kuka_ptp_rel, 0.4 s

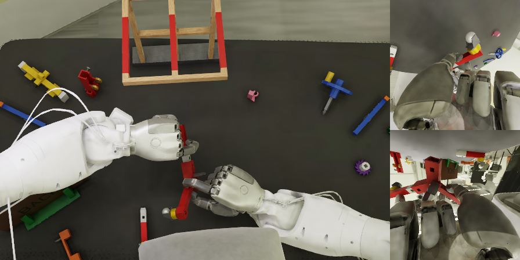R joints 62 -40 -19 94 -117 -59 5, 329 55 115, 14 90 -42, -63 -24 -74, 11, tips -44 -82 193, -43 -99 194, -28 -73 100, -8 -77 94, 10 -85 84. L joints 107 -44 -44 94 -135 -41 10, 436 70 130, 37 -39 -84, 8 -89 45, 14, tips -45 82 191, -45 104 190, -28 77 99, -7 79 94, 11 85 83. Camera 170 35 1015, 32 1 -95, 2 -100 0

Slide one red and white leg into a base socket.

R: GRIP(0.0)
L: PTP_REL {A1 0.00, A2 -0.46, A3 -0.14, A4 1.24, A5 -0.94, A6 0.56, A7 -0.93}
L: GRIP(0.0)
